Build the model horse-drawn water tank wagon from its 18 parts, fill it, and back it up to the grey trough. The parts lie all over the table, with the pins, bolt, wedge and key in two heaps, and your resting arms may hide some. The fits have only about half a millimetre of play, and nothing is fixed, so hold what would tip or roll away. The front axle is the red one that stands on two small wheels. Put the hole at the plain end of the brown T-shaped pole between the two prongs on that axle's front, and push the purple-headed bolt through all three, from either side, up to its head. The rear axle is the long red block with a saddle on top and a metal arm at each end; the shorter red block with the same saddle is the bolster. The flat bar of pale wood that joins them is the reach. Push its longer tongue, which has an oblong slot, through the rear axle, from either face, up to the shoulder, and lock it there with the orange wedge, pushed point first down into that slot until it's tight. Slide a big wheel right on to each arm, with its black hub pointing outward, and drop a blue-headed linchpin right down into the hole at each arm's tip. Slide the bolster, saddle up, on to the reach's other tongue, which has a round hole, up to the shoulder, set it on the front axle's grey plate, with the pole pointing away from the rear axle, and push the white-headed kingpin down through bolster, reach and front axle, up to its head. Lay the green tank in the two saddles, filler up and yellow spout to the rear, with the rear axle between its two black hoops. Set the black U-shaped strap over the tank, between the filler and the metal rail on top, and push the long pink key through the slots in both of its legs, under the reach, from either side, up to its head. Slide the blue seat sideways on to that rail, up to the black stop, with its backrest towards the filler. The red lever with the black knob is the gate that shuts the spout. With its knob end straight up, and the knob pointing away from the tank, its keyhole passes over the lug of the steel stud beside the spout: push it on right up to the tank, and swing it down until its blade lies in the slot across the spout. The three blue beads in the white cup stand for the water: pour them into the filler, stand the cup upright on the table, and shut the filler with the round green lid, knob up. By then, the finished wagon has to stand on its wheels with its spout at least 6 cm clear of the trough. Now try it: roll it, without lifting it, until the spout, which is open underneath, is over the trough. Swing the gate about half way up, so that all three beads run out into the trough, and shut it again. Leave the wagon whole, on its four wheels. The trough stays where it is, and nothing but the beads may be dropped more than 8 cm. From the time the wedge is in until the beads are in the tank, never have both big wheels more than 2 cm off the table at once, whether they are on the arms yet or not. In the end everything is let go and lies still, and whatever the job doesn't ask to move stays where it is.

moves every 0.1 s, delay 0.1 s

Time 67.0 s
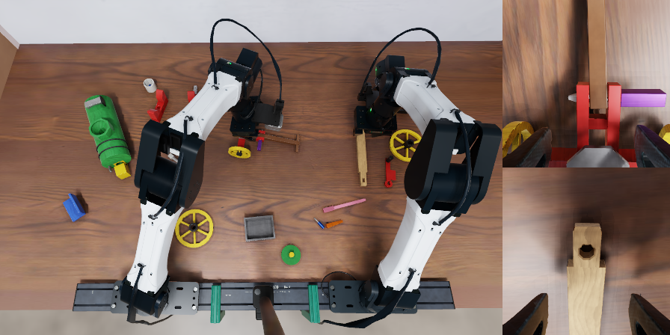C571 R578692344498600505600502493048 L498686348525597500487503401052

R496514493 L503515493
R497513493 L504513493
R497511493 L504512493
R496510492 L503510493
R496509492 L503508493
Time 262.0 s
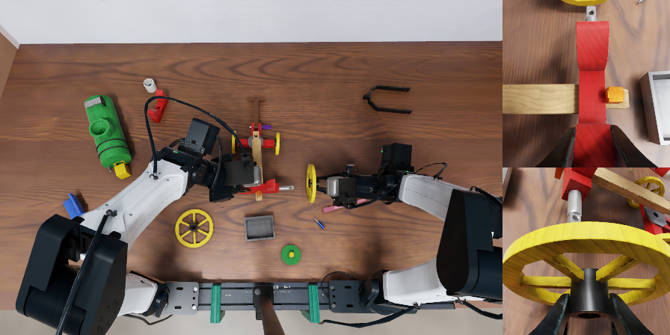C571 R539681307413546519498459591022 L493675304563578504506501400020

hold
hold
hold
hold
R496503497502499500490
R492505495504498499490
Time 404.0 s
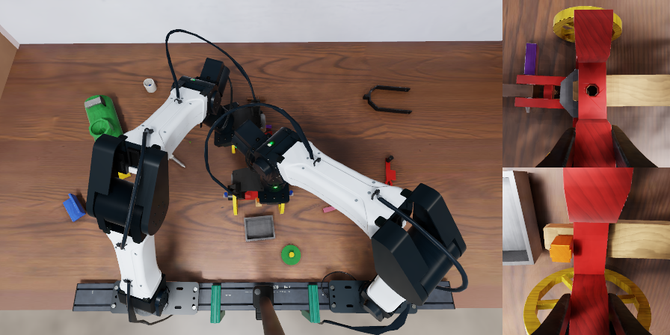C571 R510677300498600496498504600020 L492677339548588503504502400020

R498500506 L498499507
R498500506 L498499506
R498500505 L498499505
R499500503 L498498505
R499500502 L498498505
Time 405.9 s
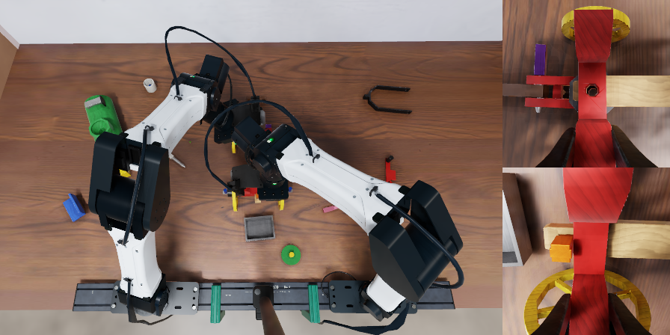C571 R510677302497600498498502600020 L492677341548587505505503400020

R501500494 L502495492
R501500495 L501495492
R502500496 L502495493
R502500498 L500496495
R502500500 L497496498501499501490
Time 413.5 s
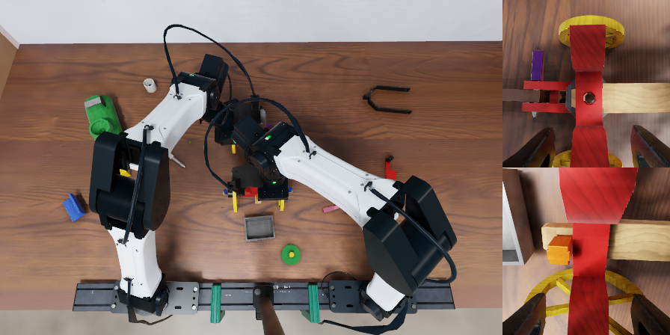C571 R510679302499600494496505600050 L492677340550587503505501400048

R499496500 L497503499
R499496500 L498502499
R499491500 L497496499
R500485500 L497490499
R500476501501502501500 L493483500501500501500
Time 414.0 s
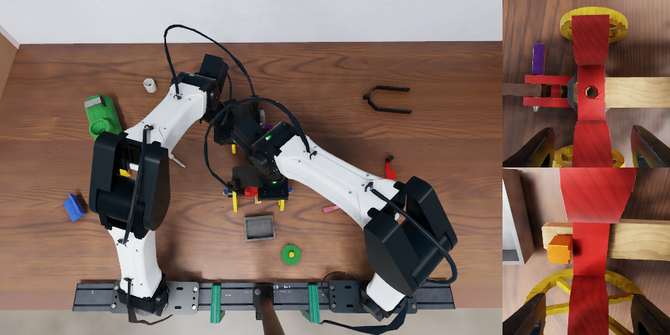C571 R511678301499600494497506600050 L491677340548588502505499400048

R499470503501503502500 L490476504503500501500
R501470504502509502500 L479478507507502504500
R504473504502514502500 L471482509510504507500
R506480503501519501500 L463489507512507511500
R507486503501521501500 L459494506513509514500
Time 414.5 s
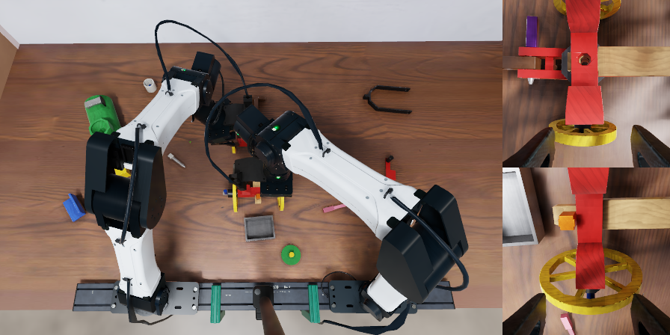C571 R512668301498600495504505600050 L484676340542591501504500400048

R505490503501519501500 L464497502511508513500
R506492502501520501500 L461502497508509514500
R508492501500521500500 L458505495507509515500
R508493500500519500500 L462502496507509514500
R508495500500519500500 L460501495507510515500
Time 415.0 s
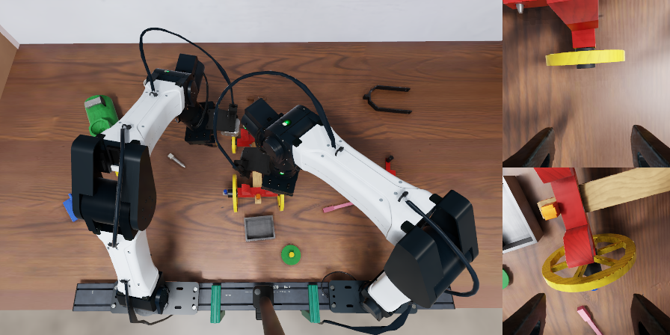C571 R516665302497600496530504595050 L468679339525597504493506400048

R509496499500521500500 L459501495507511515500
R509497498500519500500 L463499495506509514500
R511499497499520499500 L461499494505510515500
R512501495498521498500 L459499492504511516500
R512503495497519498500 L463498493504509514500
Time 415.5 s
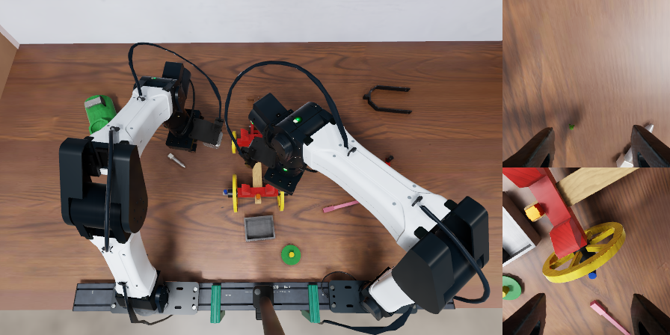C571 R518662303495600499551503586050 L455683337508600505480506402048

R513503495498521498500 L460498491503510515500
R514503495498523498500 L458498489502511516500
R515503494498526499500 L463497489502510514500
R516503495498528499500 L470495492502508512500
R516504495498528499500 L482493496502506508500
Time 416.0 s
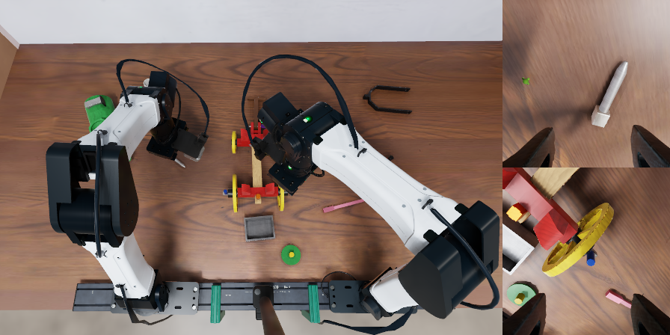C571 R522662302495600500572504569050 L442685332492600503469501405048

R515504495498528499500 L490492498503504504500
R514506494498528498500 L494492499503502502500
R514506494498529498500 L496492499503501501500
R514507494498529499500 L496491500503500501500
R515507495499529499500 L497491500503500501500
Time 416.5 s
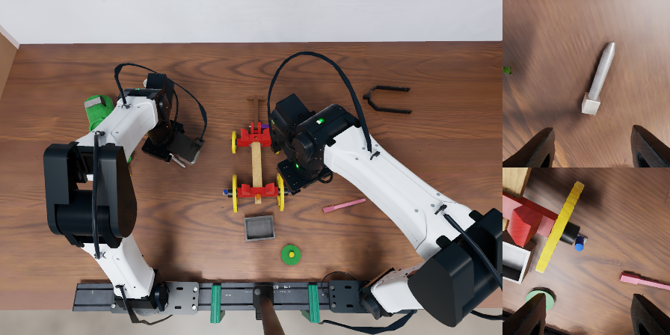C571 R527663300496600500591504541050 L440685332489599504466500406048

R514507496500529499500 L497493500
R513508496500529499500 L499497499
R513509496499529499500 L499500499
R514509496499529499500
R514510496499529499500
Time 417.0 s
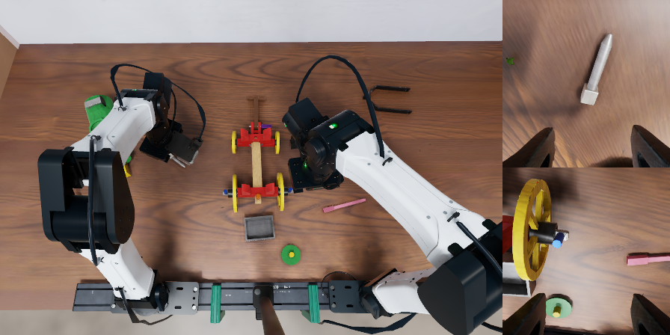C571 R531664298496600501599504511050 L439683332488599506466501406048

R514510495499529499500
R513511495499529499500
R513512495499529499500
R513512495499529499500
R513513494499529499500
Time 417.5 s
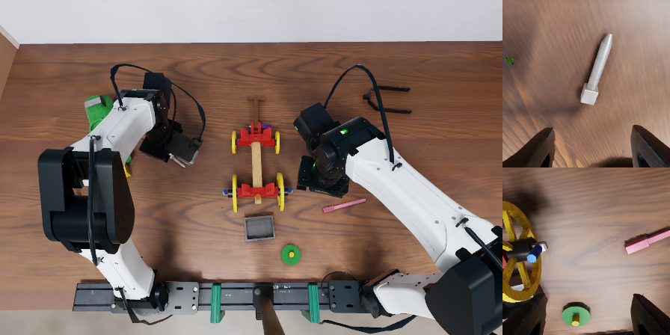C571 R535667297497600502597504476050 L439683332488599506466501406048

R513513494499529499500
R513514493499529499500
R513515493499529499500
R513515493499529498500
R513516493499529498500
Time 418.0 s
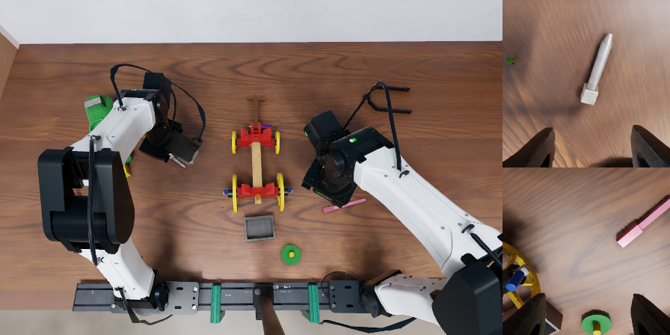C571 R539671295497600503583504445050 L439683332488599506466501406048

R513516493499529499500
R514517492499529499500
R513517492499529499500
R513519491498528499500
R512519491498527499500
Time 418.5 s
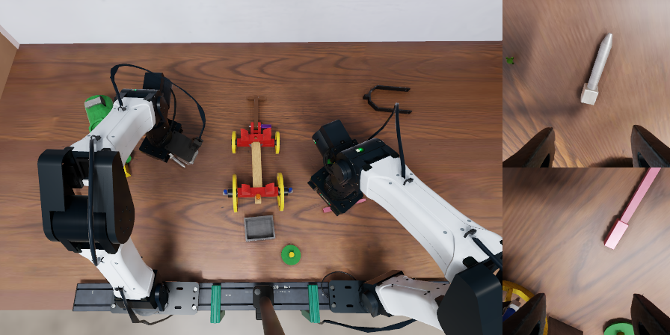C571 R543677293498600504557504418050 L439683332488599506466501406048

R510515492498521499500
R508513493499517499500
R507512495499515499500
R507513494499514498500
R507513494498513498500
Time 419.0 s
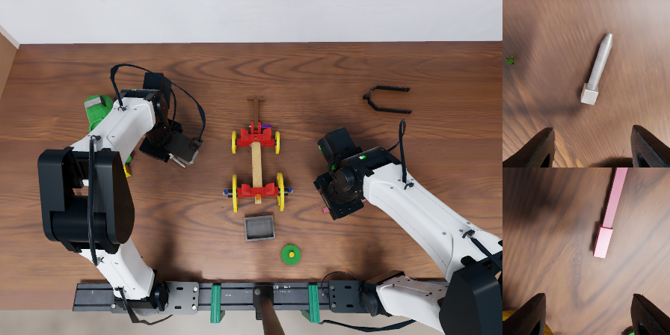C571 R544680292499600504539504408050 L439683332488599506466501406048

R506511494498510498500
R506511494499509498500
R507513494499509498500
R507511494498508498500
R506508495498505498500
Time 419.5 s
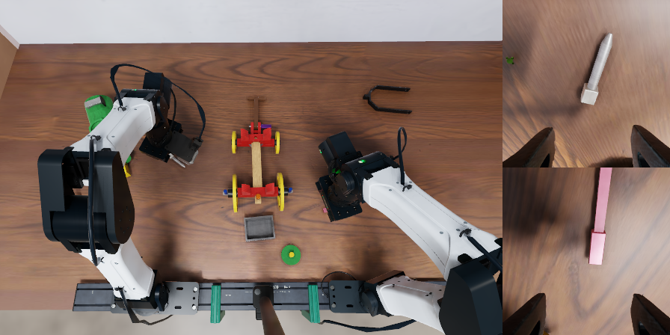C571 R545683291499600504529504404050 L439683332488599506466501406048

R504506496499503498500
R504506496
R504506496
R504506496
R504505497
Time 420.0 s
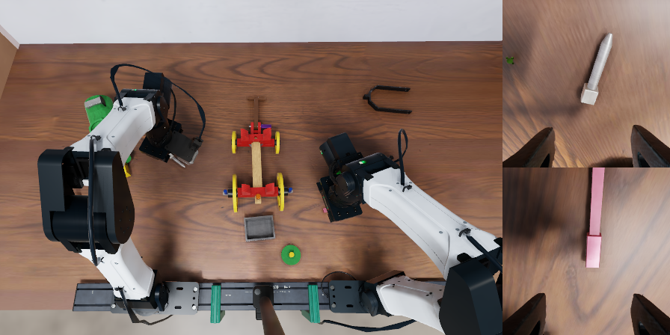C571 R546684290500600503526503403050 L439683332488599506466501406048

R503503499
R503502500
R502501500
R502501500
hold
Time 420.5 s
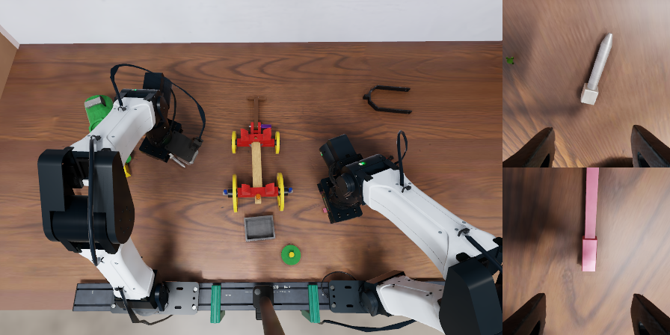C571 R546684290501600503525503403050 L439683332488599506466501406048

hold
hold
hold
R500510500499500500486 L501510501500500500493
R501518501499501500486 L501517501500501500493
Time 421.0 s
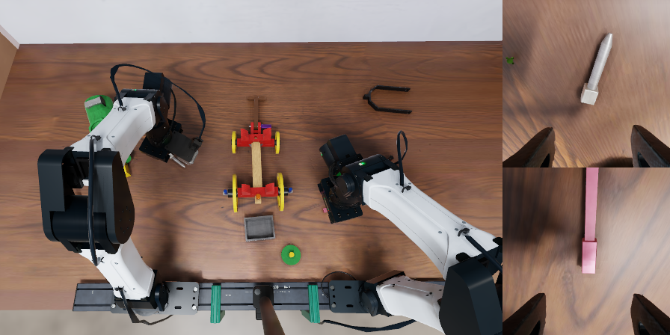C571 R546685290501600504525504403047 L439683332488599507466502406047

R502519499498501499493 L501520497
R502517497 L501523493496501501500
R501514499 L501525493496500501500
R501514498 L501526492495500501500
R501510498 L501523491494500501500
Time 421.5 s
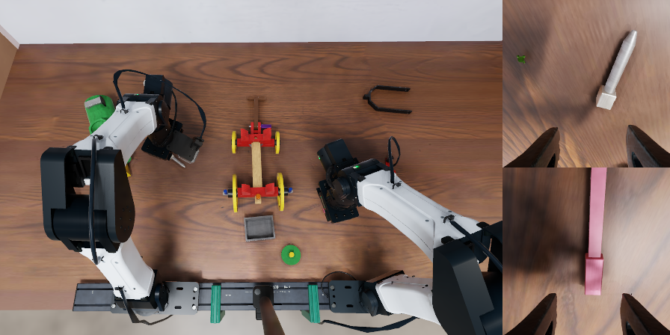C571 R547692291501600504525503403037 L439687335488599511465506406042

R501509498 L500521492494500501500
R500508499 L499520493495500501500
R501509499 L498520493495500501500
R501508499 L498520492495500501500
R501508498 L498521492495500501500
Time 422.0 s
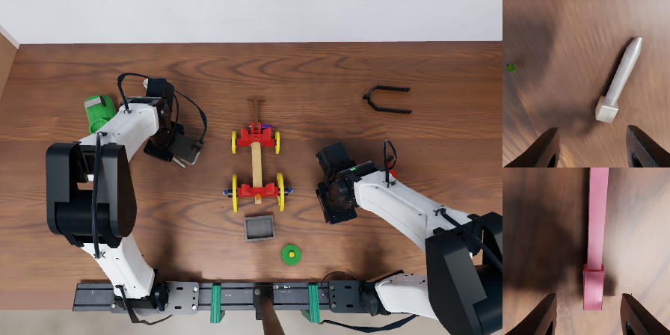C571 R547695291502600504525503403037 L439689335488599511466506406042

R501507498 L498519491495500501500
R501506498 L498518491495500501500
R500504499 L498516491495500500500
R500502499 L498515492495500500500
L499514491495500501500
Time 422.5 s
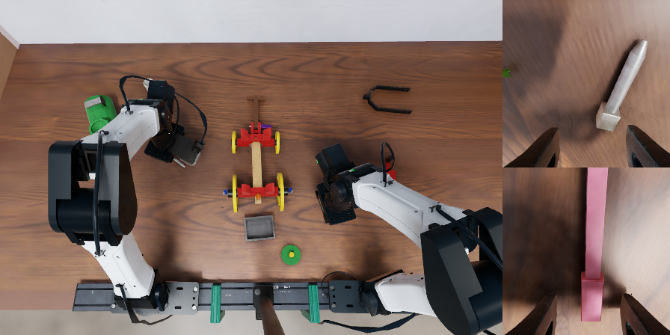C571 R547696290502600503525503403037 L439691335488599511466506406042

L500514492495500501500
L500514492495500501500
L500514492495500500500
L500511493496500500500
L500506495
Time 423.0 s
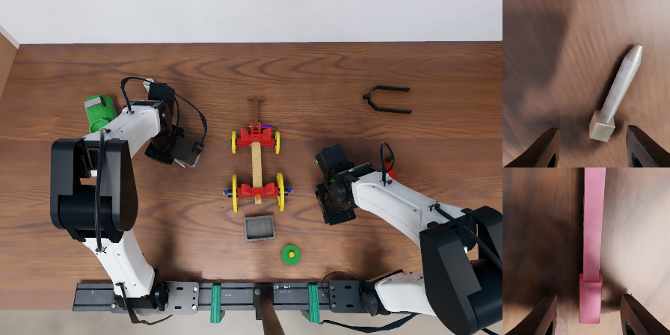C571 R547697290502600503525502403037 L438694333488599507466503406042

L500502498
hold
hold
R500500501500500500464 L500501499500500500460
R500500501500500500464 L500501500500500500460
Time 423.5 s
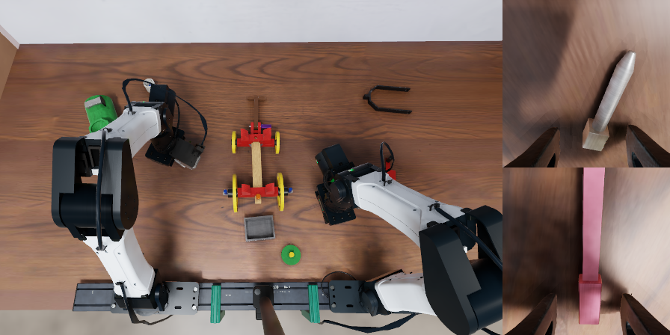C571 R547697290502600503525502403013 L438695333488599507466502406017

R500500501500500500488 L501500500500500500484
R500500501500500500490 L501500500500500500488
R500500501500500500490 L500500500500500500488
R500500501500500500490 L500500500500500500488
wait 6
R500491501500498500490 L501491501500499500490
R501483501 L501482501501497499490
R501481505501491500490 L501480503502491499490
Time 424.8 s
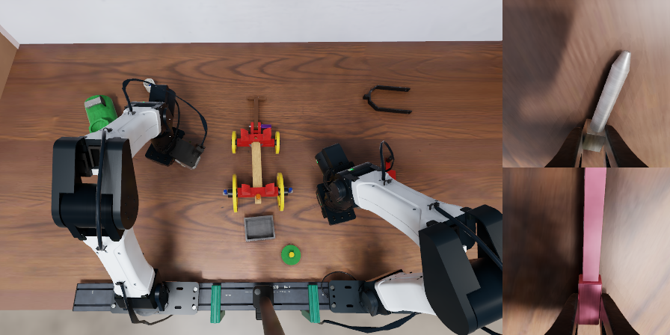C571 R547696289503600500524499403011 L438695332488599504466500406014

R500481511504486501490 L502478508504485498490
R500484514505479502490 L503478513506479497490
R502487514504475502490 L504481514507476497490
R503490514504472501490 L505484513507473497490
R502491513503471501490 L505486511506472496490
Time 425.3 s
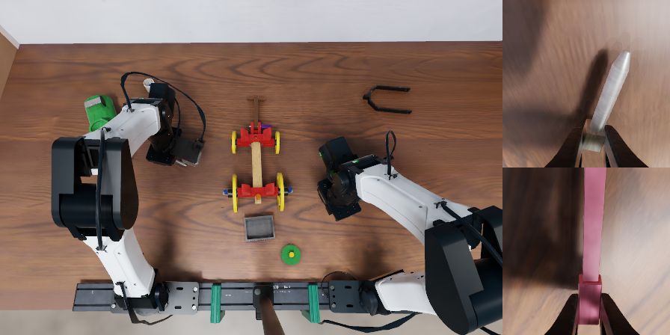C571 R549693293502600502544501410011 L438693331488599502488500401013

R502493512502470500490 L506487511506471496490
R503495512501470500490 L506489510505471496490
R504496511501470500490 L506490510504470496490
R505496511501470500490 L506491510504470496490
R504496511501470500490 L507493509504470496490
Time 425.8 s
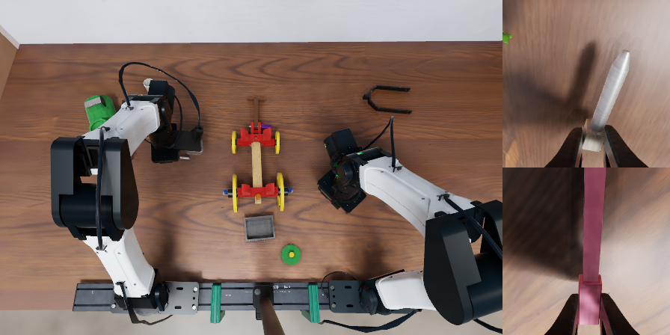C571 R551692297500600503571502429011 L438691331489599501521503402013

R504496511501470500490 L507494508503470496490
R504496511501470500490 L507494508502471496490
R505496511501469500490 L507494509502471496490
R505496511501469500490 L507494509503471496490
R505496511501469500490 L506494509503470496490
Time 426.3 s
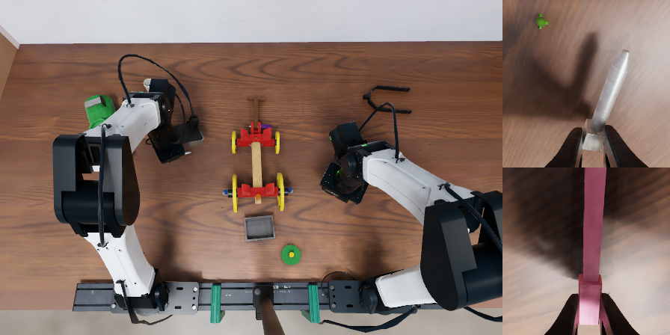C571 R554693301499600503590502457011 L438692330491600498553503415013

R505496511501470500490 L506493508502470497490
R505496510501470500490 L506493508502470497490
R505496510501470500490 L506494509502470497490
R505496510501470500490 L506494509502470497490
R505496511501469500490 L506494508501470498490
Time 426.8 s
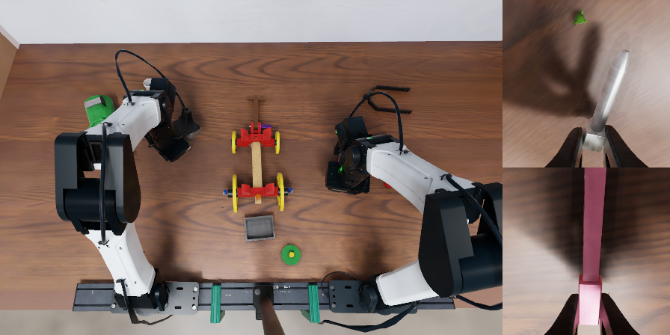C571 R557693305498600502599502489011 L439692329494600495579502438013

R505496511501469500490 L505493508501470498490
R505496511501469500490 L505493509501470498490
R506496510501470500490 L506493509501470498490
R506497510501470500490 L506494509501470498490
R505497510501471501490 L505494509501470499490
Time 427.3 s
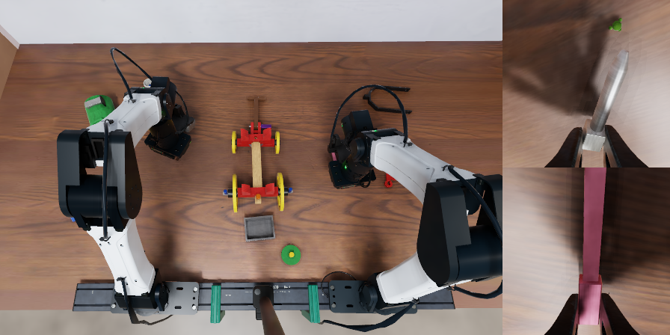C571 R561693309497600502597502523011 L440692328496600491595501469013

R505497509501472501490 L505494508501470499490
R504496509501473501490 L505494508501471499490
R503496508501475501490 L505493508500471499490
R503496508501476501490 L505493508500472499490
R503497507501478501490 L505494509500472499490
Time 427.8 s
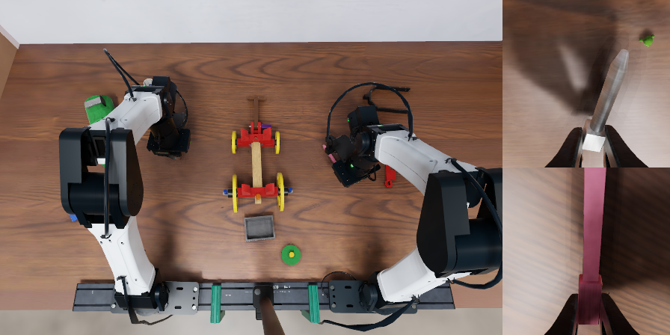C571 R564694312497600501588502548011 L441692327498599488600501499013

R502497507501480501490 L505494509500472500490
R501496506501482501490 L504494508500474500490
R501496506501485501490 L504494508500476500490
R500496505501488501490 L504496508501481500490
R500497504500490501490 L503498508501485499490
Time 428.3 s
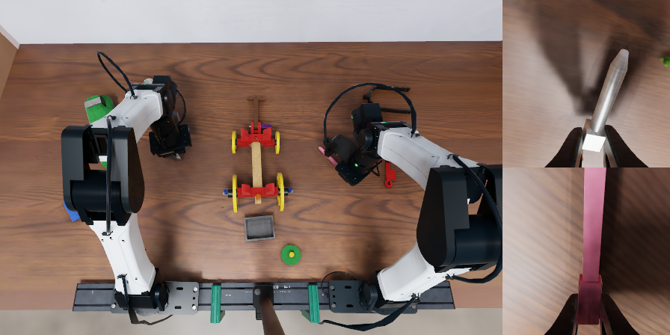C571 R566694315497600500576502565011 L443693327501599485595503530013

R499498503501493501490 L502501508501490499490
R498498503501495501490 L502503508502493499490
R498498502501496501490 L501501508502496499490
R498500501500497502490 L501499508502497499490
R498502501 L501500506
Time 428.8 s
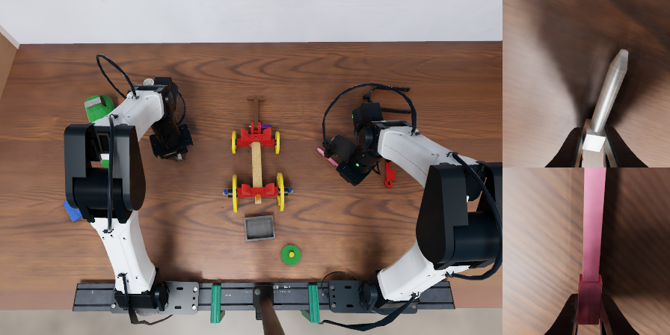C571 R566695315497600499572503569011 L443694326502599484593504537013

R497504501 L501499507
R497504502 L501499506
R497503502 L501499506
R497502500 L501499506
R497501499 L501499506
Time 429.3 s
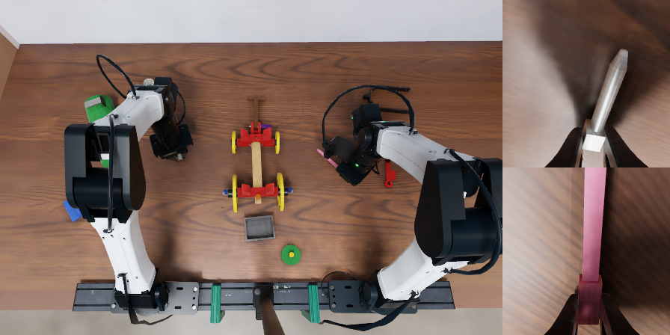C571 R566696315497600499572503569011 L444694326502599484593504538013

R497501499 L500499506
R497501498 L500499506
R497501498 L500499504
R497501498 L500499503
R498501497
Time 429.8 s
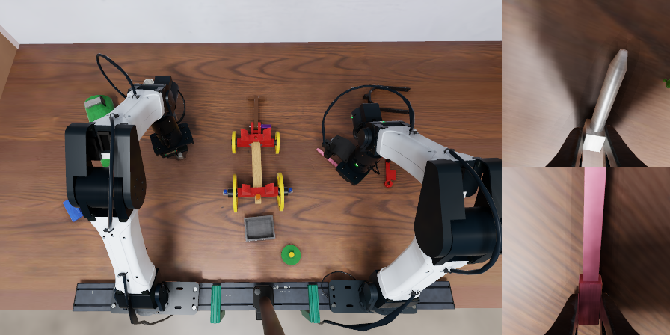C571 R566696316497600500572502570011 L444694328503599485592503539013

R498501497
R498500497
R498500497
R498500497
R498500497
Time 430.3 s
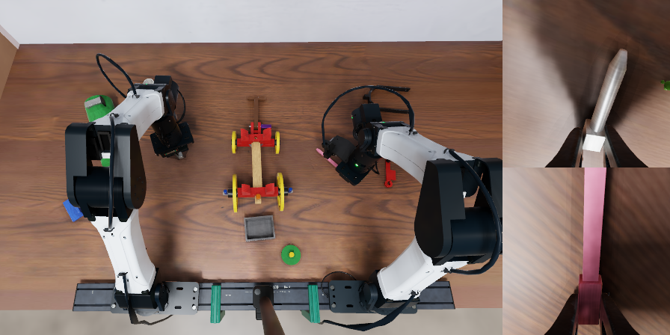C571 R566697316497600500571503570011 L444694328503599485592502539013

R499500497
R499500497
R499500498500500500530 L499499500501500500528
R499500498500500500530 L499499500501500500528
R500499500500500500521 L500499499500500500520
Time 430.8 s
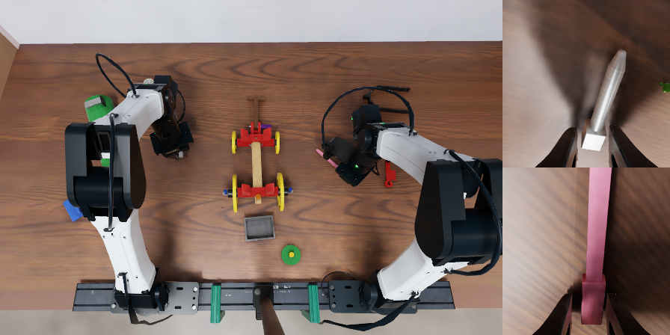C571 R566697315496600499571504570029 L444694328503599486592502539029

R502499503 L500499498
R502499503 L500499498
R501499503 L500499498
R501499503 L500499498
R501499503 L500499498
R502499503
R501499503
R501499503
R501494504 L501494499
R501489505501501499500 L501489500
R502479507503502500500 L502481502501501501500
R502471507504503500500 L503472507503502501500
R504461508508507501500 L503468514510503504500
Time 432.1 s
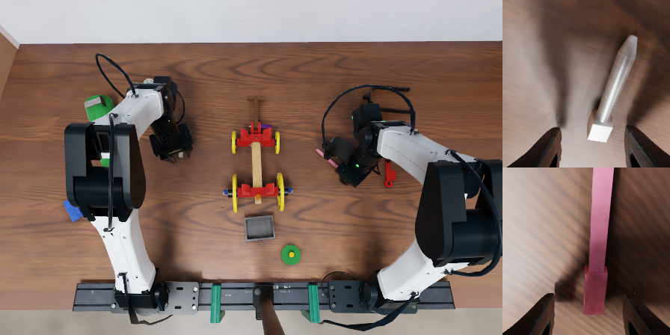C571 R566694314497600496571505570040 L444693326503598482592504539040

R507453512512511502500 L503468518515505507500
R511451512515517503500 L503475518519506510500
R512452510516520504500 L504486513519507513500
R512454506516522505500 L504494506518506514500
R511456502515523507500 L502496504518504515500
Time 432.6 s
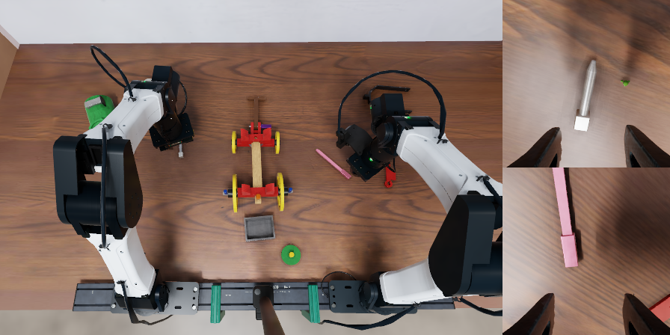C571 R571678317497599514582495557040 L445686333494600507594503534040

R510459497514523508500 L501494503519503515500
R508462494513523509500 L501493502519502514500
R507464490513522509500 L501492500520501514500
R507466488513522510500 L500492498520500513500
R507467486513522511500 L500492495520499512500
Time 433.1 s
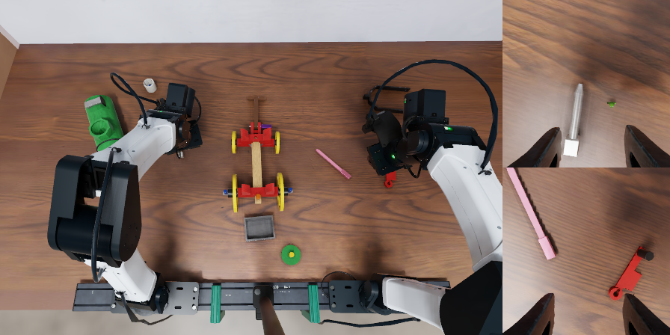C571 R575664316497595532594491534040 L447686336482593533595507531040

R507468485513521511500 L499492492521499512500
R506471484512520511500 L498492489521498511500
R504474484511518511500 L497493486520497510500
R501484487507513509500 L496494489513497508500
R499490490505510508500 L496495486514496507500
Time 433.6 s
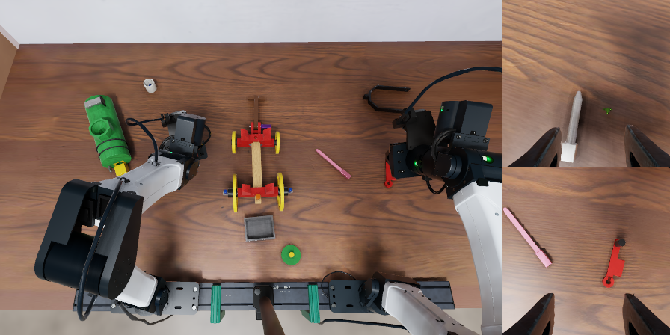C571 R580650312500587550600496507040 L447686333473576559594508533040

R498494491504508507500 L497493486518496506500
R498496492503506506500 L498494485514496505500
R497497493503504505500 L495497485510496505500
R496499495501502505500 L496496488510496503500
R496500495501501504500 L497497488510497503500
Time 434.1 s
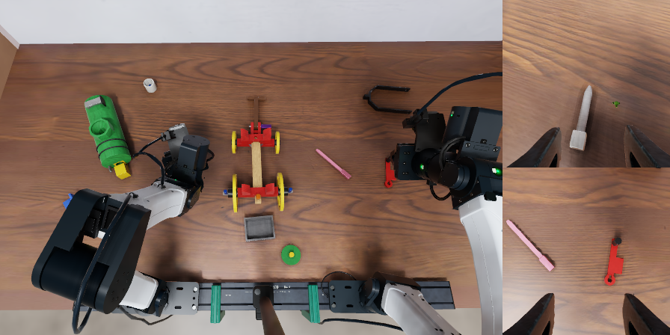C571 R580649311500585553600499501040 L447685329468563571593505537040

R496500496501501504500 L498497488509497503500
R497500496501501503500 L498498491507498503500
R497500497 L497500490506498502500
R498500498 L497501490505498502500
R499500498 L498504489503498503500
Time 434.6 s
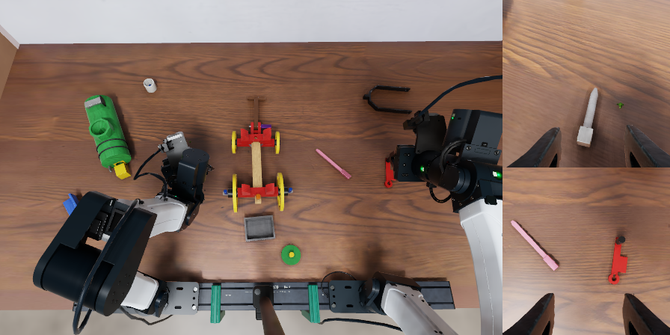C571 R579649310498585553600502500040 L446684326467553578592500539040

L499504492502498503500
L499505494
L499505494
L499505495
L500504495
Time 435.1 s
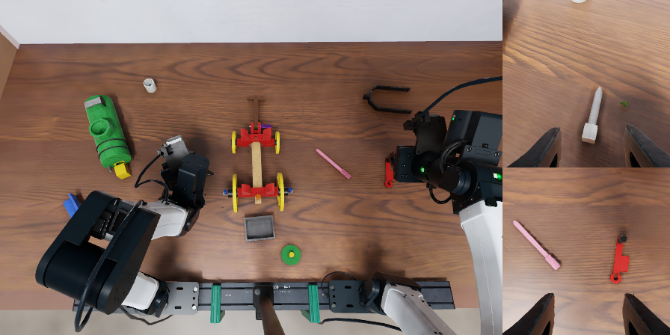C571 R579649310498585553600502500040 L446684325465551579592501540040

L501504496
L500503496
L499502498
hold
hold
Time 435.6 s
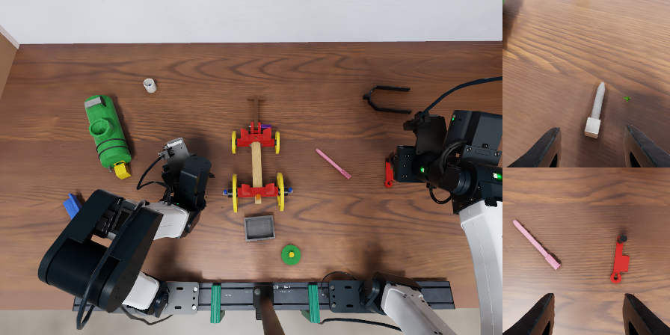C571 R579649309498585553600502500040 L446685324464551578591502541040

hold
hold
L498507504499508499500
L495514508499514499500
L496517505496515501500
L498520504494516503500
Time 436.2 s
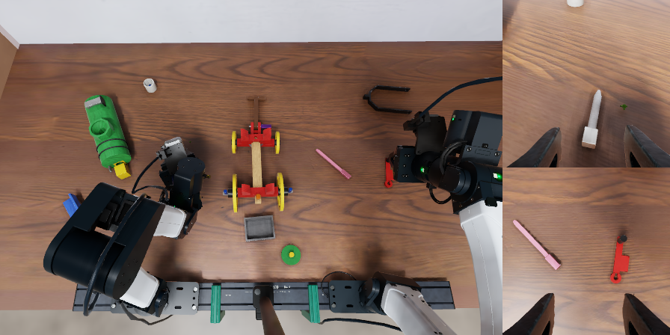C571 R579649309498585553600502500040 L444688326470549581594499535040

L502516506497517502500
L501514506497515501500
L502515503496512502500
L504511505498509501500
L503510505498506500500
